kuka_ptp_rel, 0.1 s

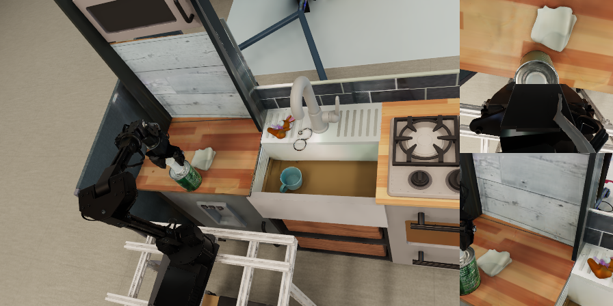R joints 31 -10 36 0 63 14, 199 116 118, 1 1 -100, 26 -96 0, 48. Camera -152 -516 860, 41 49 -77, 31 -87 -38

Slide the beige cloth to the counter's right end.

PTP_REL {A1 0.02, A2 -0.48, A3 -0.65, A4 -0.01, A5 0.51, A6 0.01}
GRIP(49.5)
